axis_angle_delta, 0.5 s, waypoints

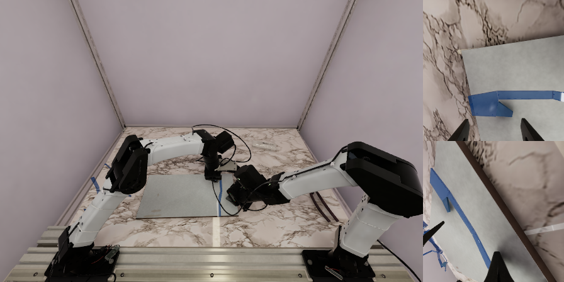R 224 -72 22, 36 52 -78, -52 -58 -63, 0. L 320 -23 46, 18 -18 -97, -98 8 -19, 55. Camera -160 7 647, 77 -1 -64, 0 -100 2

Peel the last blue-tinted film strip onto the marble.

right position: -1.1 -1.7 -2.2; rotation: -0.82 0.56 -0.04 5.6
left position: -0.1 0.3 -1.4; rotation: 0.35 -0.29 0.89 0.3; gripper: 5.5
